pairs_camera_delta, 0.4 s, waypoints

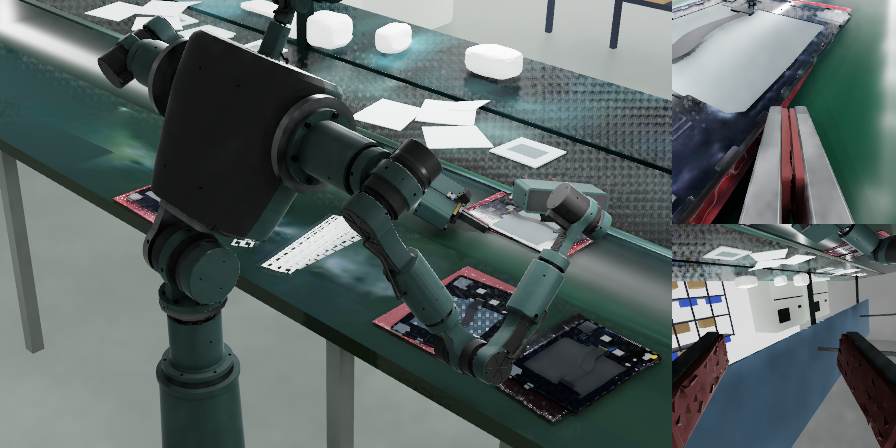R 384 -77 2063, -16 -28 94, -98 -6 -19, 50. L 318 5 2388, 85 52 -8, -34 43 -84, 0. Base. Head 0 62. Camera 1126, 0 -88 -47

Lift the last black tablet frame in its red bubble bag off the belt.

R: position x=+0 y=+0 z=+0 rotation rx=+0.2 ry=+0.0 rz=+0.0 grip=-1 | L: position x=+4 y=-3 z=+8 rotation rx=+0.6 ry=-0.3 rz=+0.1 | base forward=+0 left=+0 turn_left=+0.0 | head pan=+0.0 tilt=+0.1
